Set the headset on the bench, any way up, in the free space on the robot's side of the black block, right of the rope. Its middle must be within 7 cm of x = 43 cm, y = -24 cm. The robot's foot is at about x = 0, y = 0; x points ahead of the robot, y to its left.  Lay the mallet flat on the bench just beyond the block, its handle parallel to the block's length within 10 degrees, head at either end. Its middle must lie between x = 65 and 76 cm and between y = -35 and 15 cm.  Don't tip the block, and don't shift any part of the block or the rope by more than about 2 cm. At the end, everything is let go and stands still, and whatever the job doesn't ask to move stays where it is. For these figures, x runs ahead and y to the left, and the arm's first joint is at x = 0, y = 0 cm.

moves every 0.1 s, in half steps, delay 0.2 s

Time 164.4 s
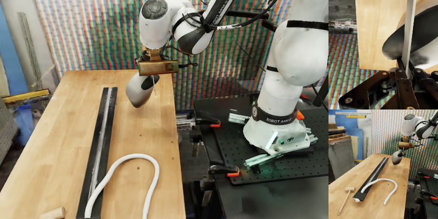C540 R487626459493587550401501484004e575492406

R505502498
R505500498
R505500498
R503498497
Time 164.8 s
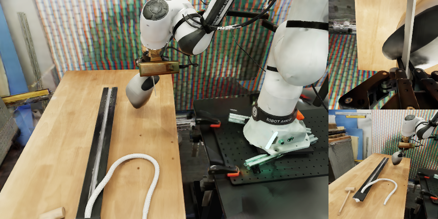C540 R487627459492587549401501483004e574492406

R503498499
hold
hold
hold
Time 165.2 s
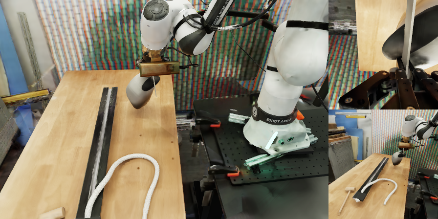C540 R488628459492587549401500484004e574492406

R501496498
R501496498
R501496498
hold
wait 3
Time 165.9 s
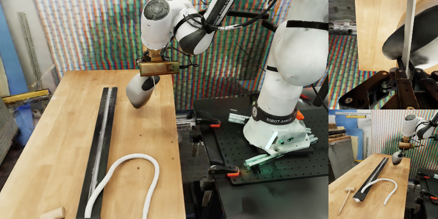C540 R488627459492587549401500484004e575492406

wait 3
R500518500
R500532500
R500542500
R497548501
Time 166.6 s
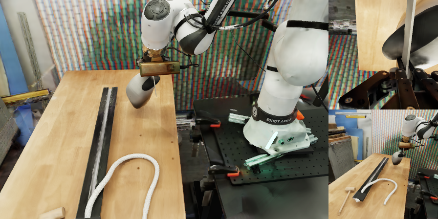C540 R488627459492587549401500484004e575492406

R493546502
R490542503
R488536504
R487532506
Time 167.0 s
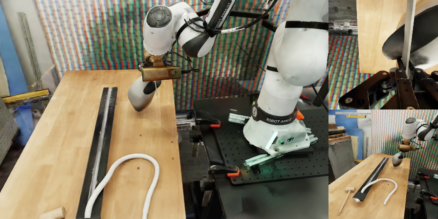C540 R489631459492586550401500484004e572492407

R485526507
R484524509
R482522508
R482520508
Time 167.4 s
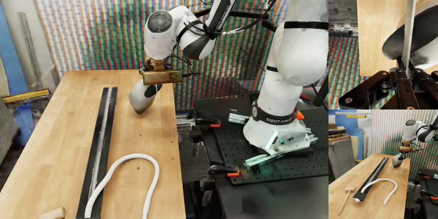C540 R490635458492587549401500484004e570493408

R484518509
R484518509
R484516509
R484514509
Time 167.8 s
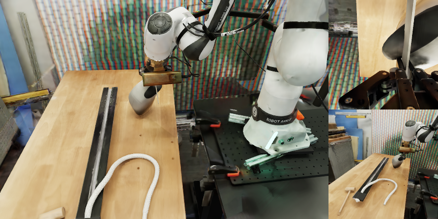C540 R490636458492587549401500484004e568493408

R485514507
R485512507
R486512508
R492510505
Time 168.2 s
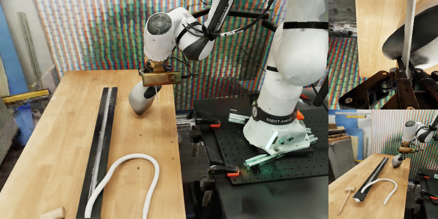C540 R489637458492587549401500484004e567494408

R494506504
hold
hold
R503502497
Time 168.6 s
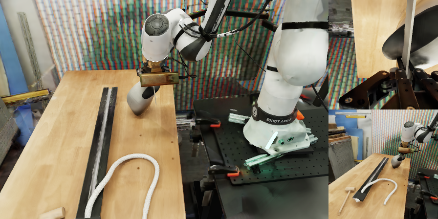C540 R487638459492587549401500484004e565494409

R504502495
R504502495
R504502495
R504502495
R504502495
R504502495
R503502497
R504502495500500500527
R504502495500500500527
R503502497500500500525
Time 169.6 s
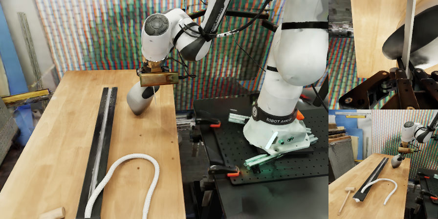C540 R487638460492587549401500484005e565495409

R506502500501502498516
R507502503501502498507
R507502503
R506500502
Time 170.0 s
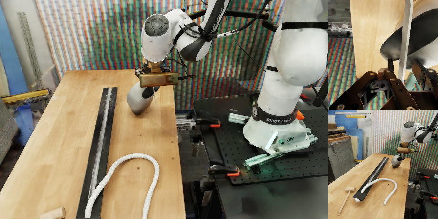C540 R487638459492587549401499484031e565495409

R505500504
R503498503
R503498503
R503498503
hold
R502484501
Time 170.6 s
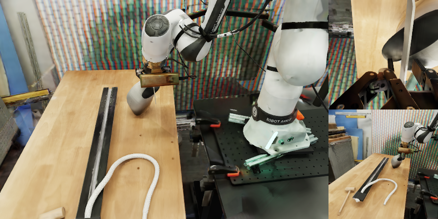C540 R488638459492587549401500484031e565495409

R500470500
R500436500500500500510
R499404497500498500510
R502380494500496500519
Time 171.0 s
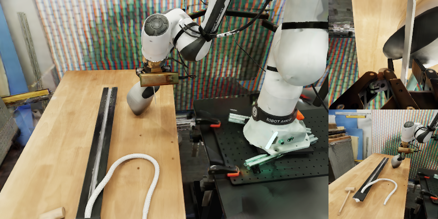C540 R488637460493587550401500486032e566494408

R504370489501494498512
R510404485499494497510
R511442483499494497500
R510476485499494497500
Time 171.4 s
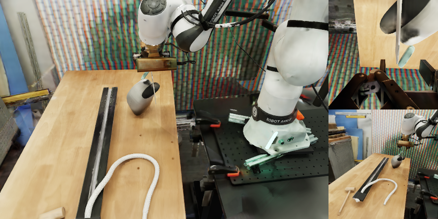C540 R486624461493586550401499487052e576491406

R509496486497494497500
R504500489497494497500
R502500490497494497500
R498496493
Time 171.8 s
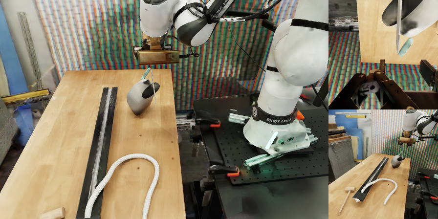C540 R488617460492586550401499487053e583490403

R498496495
R499496497
hold
hold
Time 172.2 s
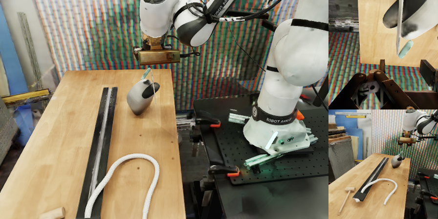C540 R488617459492587549401500484053e584490403

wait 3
R492500499e493500502
R472500494e478502502
R442498484502498501500e455504504
R402498471e425510506
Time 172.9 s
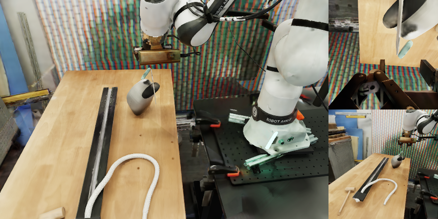C540 R488617459492587549401500484053e584490403

R361506455501494498500e390518507
R327520432499494497500e356528507
R300538402497492497500e331542504
R285558368493490495500e313558497
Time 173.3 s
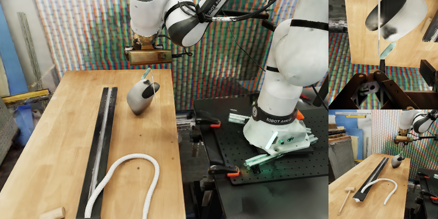C540 R477614453489587548402498481053e578491403

R279578332489490496500e302576486
R335570377491494495500e346566488
R342584354490494494500e347580480
R348596322483494494500e348596472
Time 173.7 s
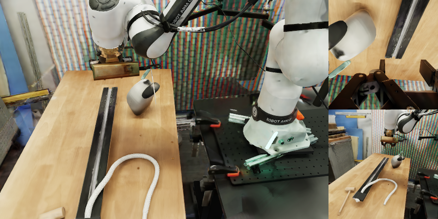C540 R450618431486589543403497475053e559496401

R345610267477494493500e343614457
R383592320481496493500e376596465
R398604302479496492500e379610458
R412612288476498491500e385622454
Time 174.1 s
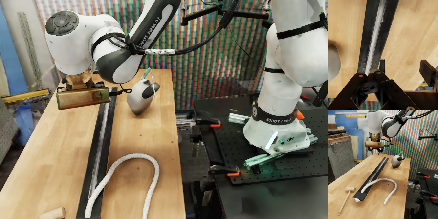C540 R431628402486593533405497469053e542506397

R426622257471500487500e387638444
R445600320478502490500e412614456
R457602321477502487500e420620452
R469600330475504486500e429622456
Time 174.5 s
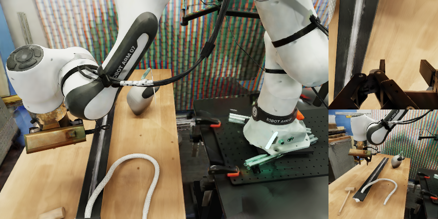C540 R423638372488597522406496466053e530517390

R480596323473506486500e436624454
R488592335475506486500e446620456
R492582369482506487500e457606462
R489564417486506491500e467586474
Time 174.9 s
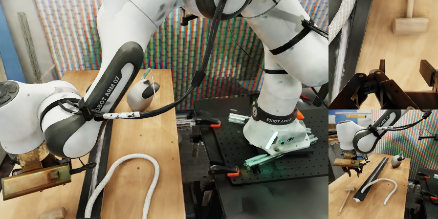C540 R421650343494599509406498465053e521530383

R485548462492508493500e475564486
R482534491497508497500
R483526504499508497500
R487524506500506496500
